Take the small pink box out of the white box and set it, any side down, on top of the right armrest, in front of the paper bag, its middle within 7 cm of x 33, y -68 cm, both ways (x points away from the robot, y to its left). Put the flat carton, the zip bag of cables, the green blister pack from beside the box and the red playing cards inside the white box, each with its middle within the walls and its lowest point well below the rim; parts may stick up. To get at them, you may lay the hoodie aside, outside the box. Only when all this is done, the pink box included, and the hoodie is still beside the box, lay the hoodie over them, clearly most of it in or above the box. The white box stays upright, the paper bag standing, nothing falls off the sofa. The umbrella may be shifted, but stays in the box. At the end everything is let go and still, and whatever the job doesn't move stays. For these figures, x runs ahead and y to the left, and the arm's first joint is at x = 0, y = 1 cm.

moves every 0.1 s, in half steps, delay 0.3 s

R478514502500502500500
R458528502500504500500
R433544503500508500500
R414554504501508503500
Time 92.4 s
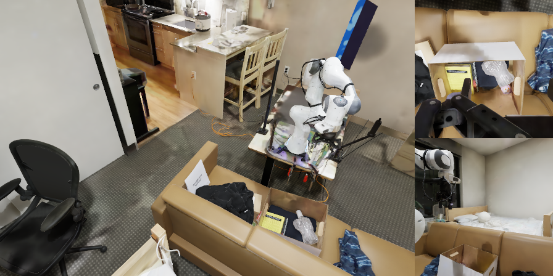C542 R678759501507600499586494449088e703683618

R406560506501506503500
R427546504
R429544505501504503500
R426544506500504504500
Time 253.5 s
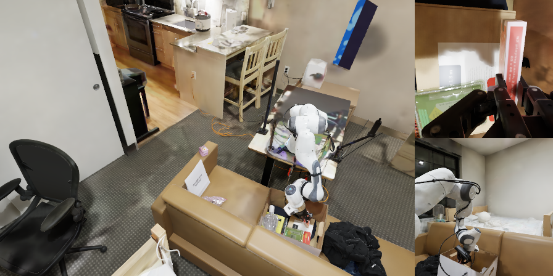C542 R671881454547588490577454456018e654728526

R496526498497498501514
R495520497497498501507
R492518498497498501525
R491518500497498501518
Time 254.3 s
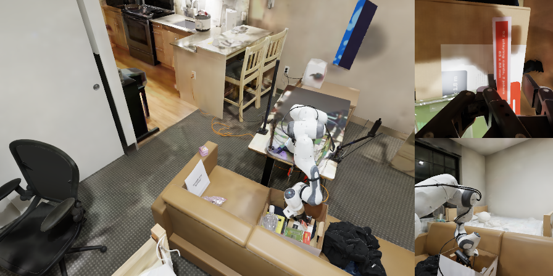C542 R671889454547588490577453456041e653736523

R489514503
R493508501
R493504501
R496502500
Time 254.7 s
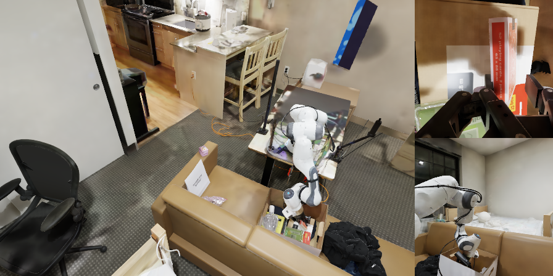C542 R670892454547588489577454456044e652738523

R496500500
hold
hold
hold
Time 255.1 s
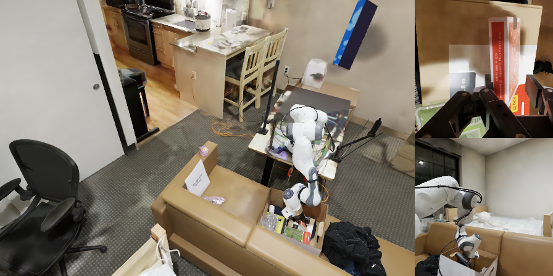C542 R670893454547588489577453456044e652738523

hold
hold
hold
R487478507
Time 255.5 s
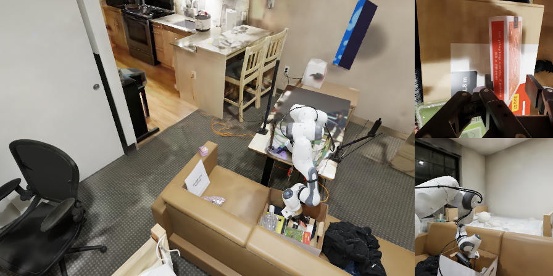C542 R669893454547588489577453457044e651738523

R474456511
R454414518
R438376528
R436344536
R456372540505496498500
R459368546507494499500
R456372553509494500500
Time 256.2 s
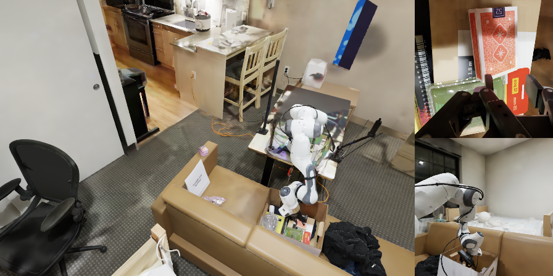C542 R662885453546588486576452456044e650733526

R444364558509494500500
R430380563512500504507
R423400568512504507507
R424420570513508509506
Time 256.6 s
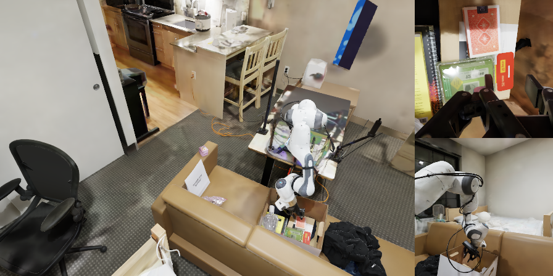C542 R654867454547587485576451457044e650719533

R451446562514506508500
R448464563516510508500
R441476564515512510500
R428480566516516513500
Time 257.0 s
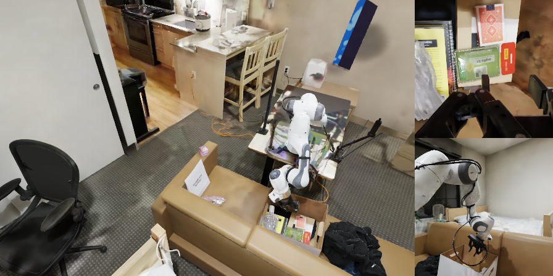C542 R641853458545588483576453456051e650710540

R439482558514514512500
R436484556514516512509
R431488556513516514509
R421490560512518516506
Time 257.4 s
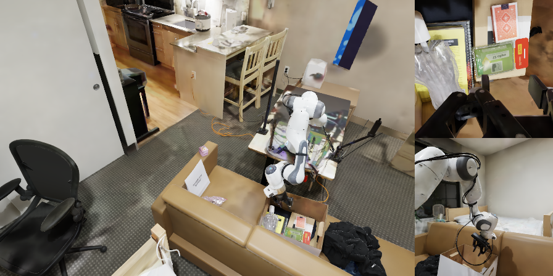C542 R631851463540590483575457450051e650707542

R436490552511514513500
R433488553511516513500
R431488554513516514500
R421488555512518516500
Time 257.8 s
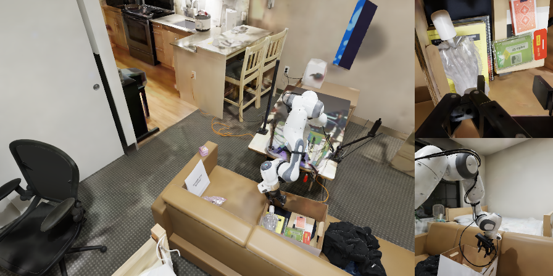C542 R620851468534592483574462444060e649706544

R438488548511516513500
R436488548511516513507
R432492550511518513507
R422494553512520516505
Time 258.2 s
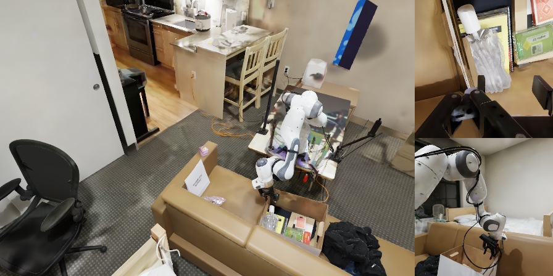C542 R609852474528594483571468438060e648706545

R437494546510516512500
R437500550510516512500
R433508553511516513500
R425514560511518513500
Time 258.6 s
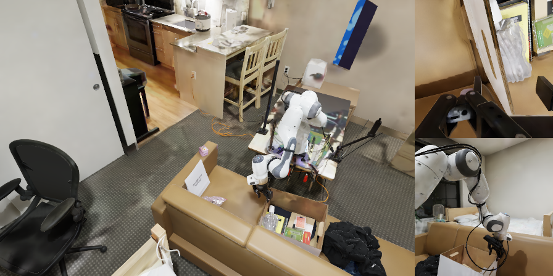C542 R598852479521596483568473432067e647706546

R440514549510516510500
R439518551510516510500
R434522551511518513500
R425526555510520515500
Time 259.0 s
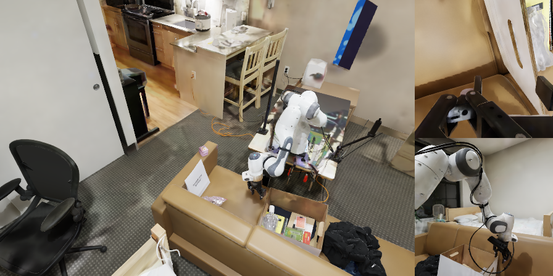C542 R588853485514598483564478426066e645707547

R440522545510516512500
R439524547510516510500
R434526547510518512500
R424530553509518514500
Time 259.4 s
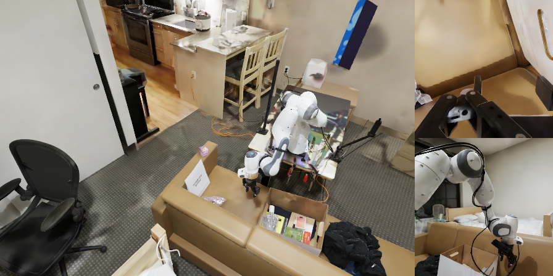C542 R579856493508599485559483421066e643709547

R439524542508516511500
R438526544508516511500
R433526546508518511500
R424530548507520513500
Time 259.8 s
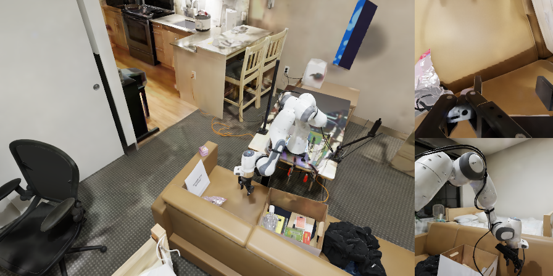C542 R570860500501599487554488417066e640712546

R438524540506516510500
R438532540506518510500
R435538540505520512500
R430546542506522514500
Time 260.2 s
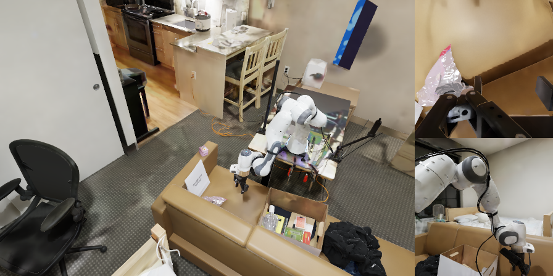C542 R561864507495599489549493413066e637716546

R442538532505518512500
R446550528503514506500
R447558524502512505500
R443570526502510505500
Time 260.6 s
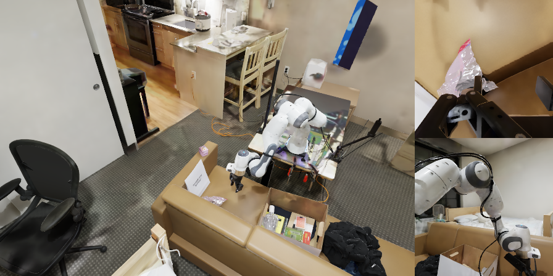C542 R553869514489599493542498409066e633721545

R451558519500508504500
R458568514501506503500
R462576507
R463582501
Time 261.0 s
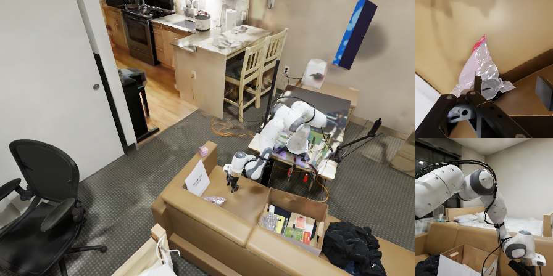C542 R547877520486599495538501408066e629729544

R469570499
R470566497
R472556497
R474548493
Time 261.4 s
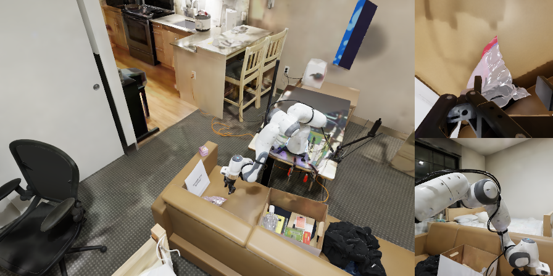C542 R543888523486599496537502407066e625739545

R477540492
R479534493
R481528492
R484524492
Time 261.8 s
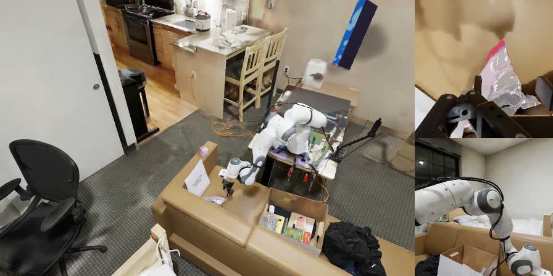C542 R540897525485599497536502407066e622747545

R486520492
R488518493
R488518493
R489514494
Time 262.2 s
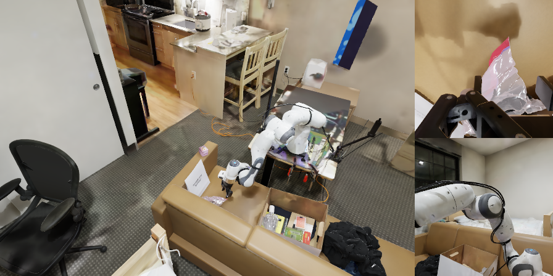C542 R539901525485599497536502407066e621752546

R490508493
R493504492
R493500492
R494498490
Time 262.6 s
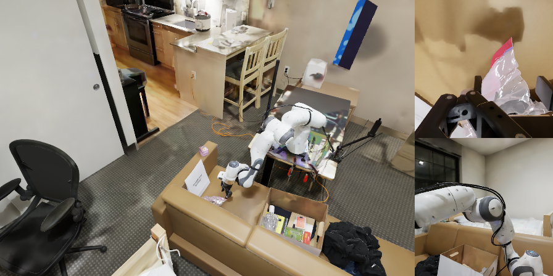C542 R538904525485599496536502407066e620755546

R496498491
R497500494
R497500496
hold
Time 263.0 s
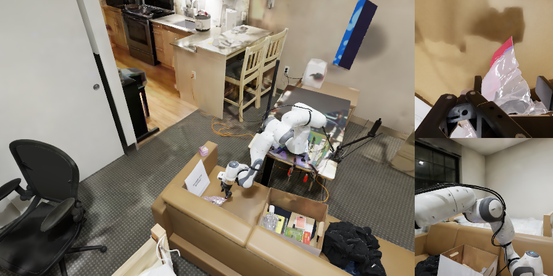C542 R538904525485599496536502407066e620755546

hold
hold
hold
hold
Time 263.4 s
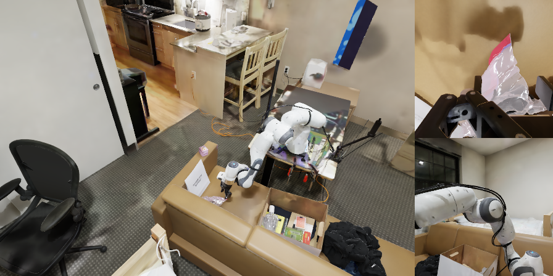C542 R537904524485599495536501407066e620756547

R502512501
R501524503500498500500
R501544503500496500500
R500556504500494500500
R496552503
R493548501
R489540499
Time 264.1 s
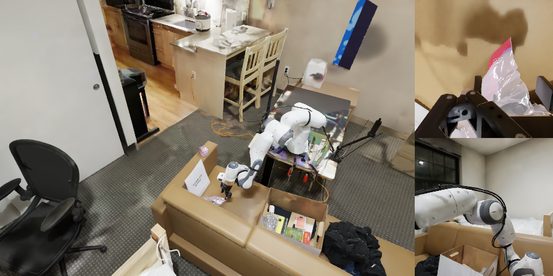C542 R538907524486599495537501407066e620758547

R487534495
R488522496
R490520497
R490518497
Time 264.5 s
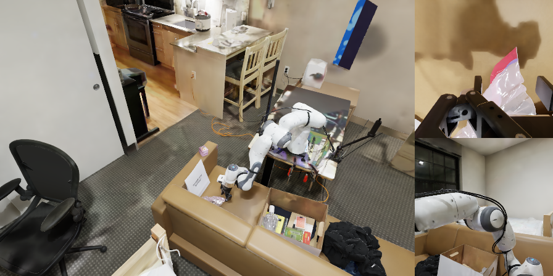C542 R538914525486599495538501408066e619765548

R492518498
R494520499
R494522499
R496516500
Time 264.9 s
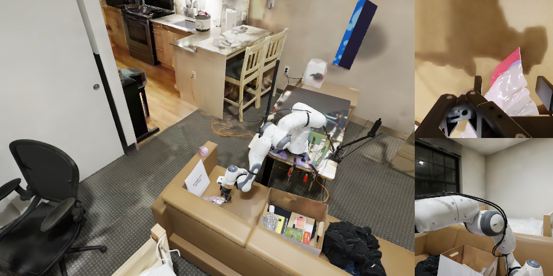C542 R537917525485599494539501408066e619769548

R496510498
R498506499
hold
hold
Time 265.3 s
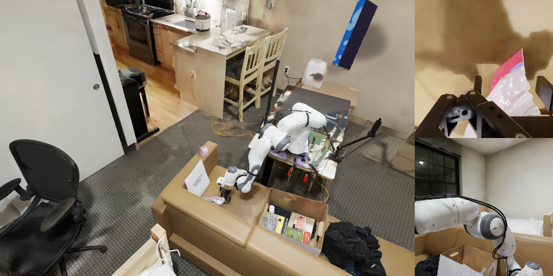C542 R537920524485599494539500408066e619772549

hold
hold
R501500503501500498491
R501500503501500498491
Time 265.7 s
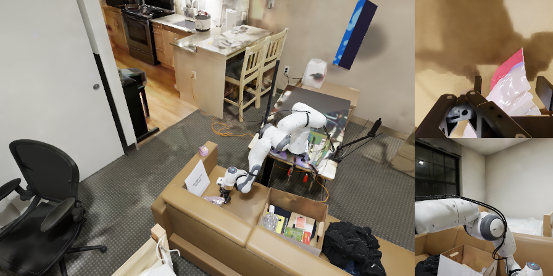C542 R536920524484599494539500408066e620772549

R500500504501502498493
hold
hold
hold
hold
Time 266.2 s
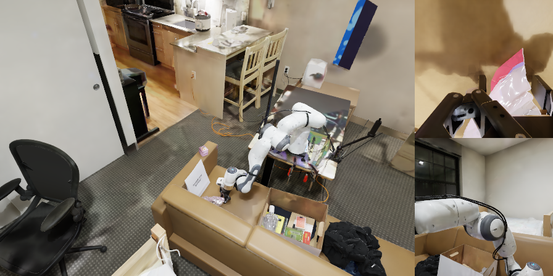C542 R536920524485599494539500408057e619773549

hold
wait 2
R500498500502498501483
R500498500502498501483
R501500498500500500486
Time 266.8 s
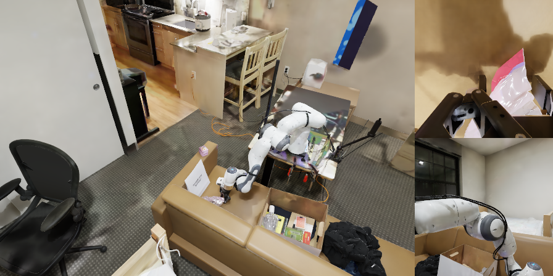C542 R536920524485599494539500408057e619773549

R501500498500500500492
R503500499500500500493
R503500499500500500493
hold
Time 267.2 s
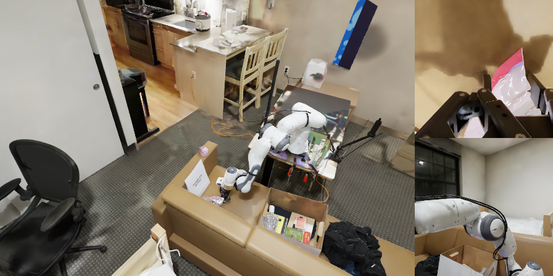C542 R536920524485599494539500408047e619773549

hold
hold
hold
R503500499500500500477
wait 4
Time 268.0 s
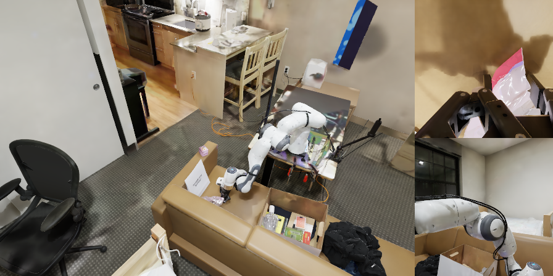C542 R536920524485599494539500408046e619772549

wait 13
R507484504
R512468507
R523436508
R529404509
R537368504
R542342498
R551328493
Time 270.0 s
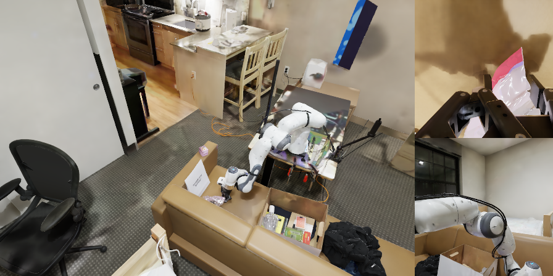C542 R539918525485599495538501408046e620768548

R542364498
R546366499497496501460
R529404504499496502460
R516434508498496504460
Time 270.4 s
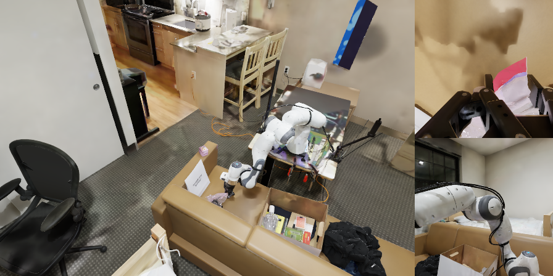C542 R544902524486599496537501407043e622751545

R501456507498496504460
R489472508497496505490
R482476504497496505490
R478478499497496505490
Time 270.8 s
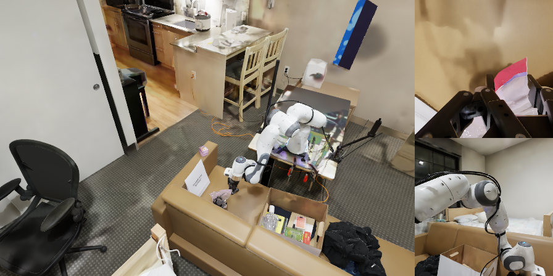C542 R551891523487599496537501407041e625738544

R480478496497496505490
R484482496
R491490500
R497498501
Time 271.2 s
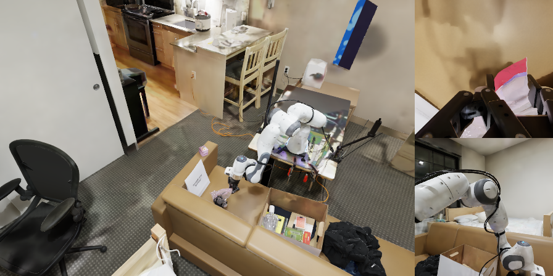C542 R550889524486599496538502408041e626736544

hold
R504504497
R502504496
R500502496
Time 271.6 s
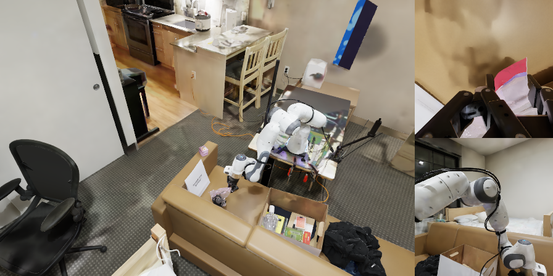C542 R549887524484599495539501408041e626735545

hold
hold
hold
hold
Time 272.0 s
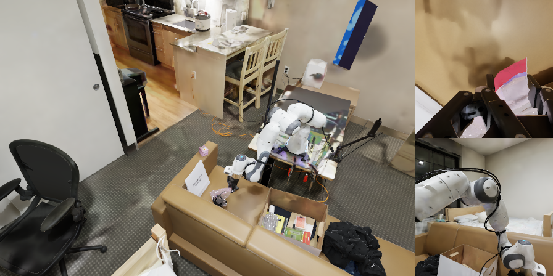C542 R549887524485599494539501408041e626735545

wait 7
R506478492
R513454484501500498490
R528412472502498496490
R545376463503498495490
R563350459503498490490
R574338460504500488490
R583338463504500488490
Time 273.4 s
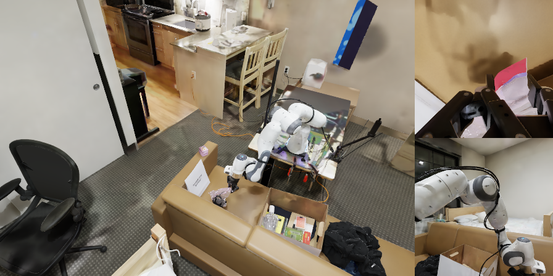C542 R549882521483598494541501409041e628731545

R587344469506500489490
R597356470507500490490
R603366469508500489490
R616380462508500489490
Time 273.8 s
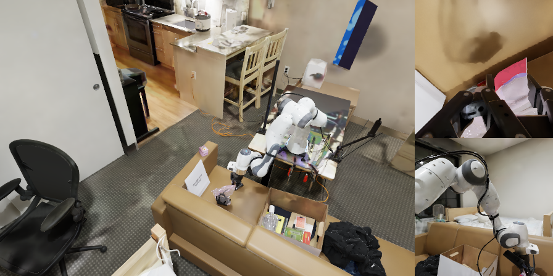C542 R554860511486599493543500410041e640716543

R625390458507498490490
R620414462506500492490
R612434469506500492490
R601448477506500492490
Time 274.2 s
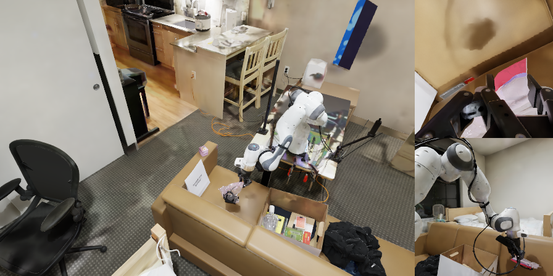C542 R567842502489599494544500410041e654703545

R572464493507502495490
R568470491507502495490
R573474487506502497490
R582474478506500497490
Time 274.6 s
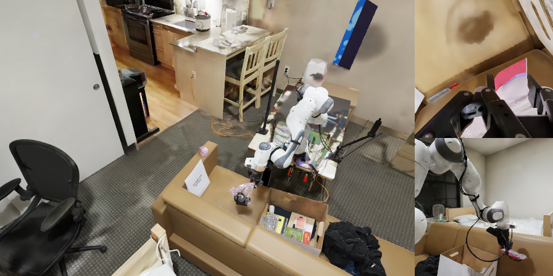C542 R582833494492600495546499411041e664696548

R569476485506500497490
R573478482506500497490
R573478482506502497490
R582478478506502497490
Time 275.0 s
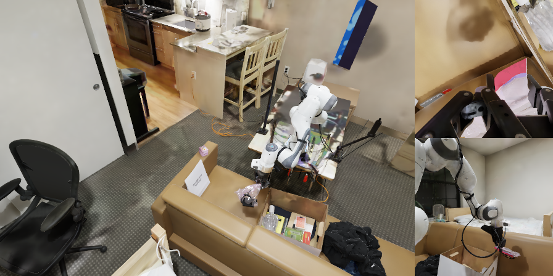C542 R592830489493600495547499412041e668693549

R567480486506502497490
R570480483506500497490
R574480480506500497490
R581480475506500497490
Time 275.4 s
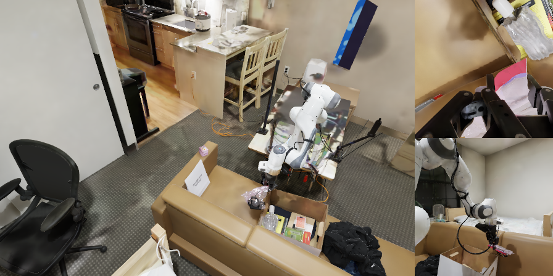C542 R603829483495600496547499412040e672692550

R568482482505502498490
R572482480505502498490
R575482479505500498490
R582480474508500498490
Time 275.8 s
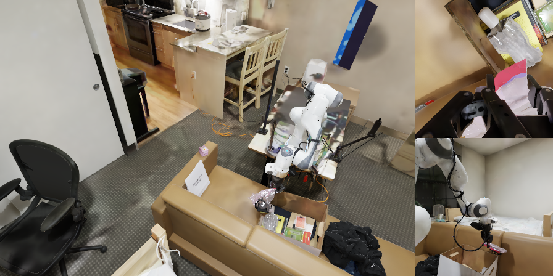C542 R613828478496600496548499412040e676691550

R567482481508500498490
R569484478507500499490
R569486473505502498490
R576490468505502498490
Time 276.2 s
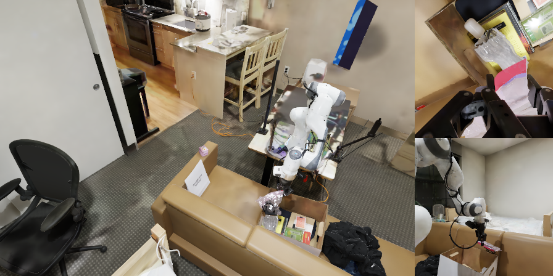C542 R624827473498600497549498413040e679690551

R562490474507502499490
R562500472507500499490
R562512472508500498490
R568522466508500498490
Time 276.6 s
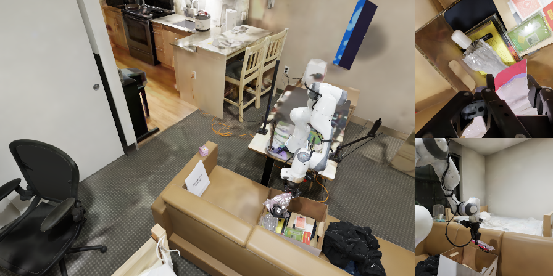C542 R635827468499600497550498413040e682690550

R551522473507502499490
R547542471507502499490
R545558472506504501490
R548572469506504501490
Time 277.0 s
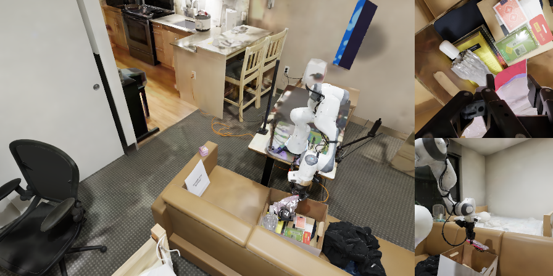C542 R645828464501600498552498414040e684691549

R536562471504506502490
R528572474504506502490
R519580476
R518590478
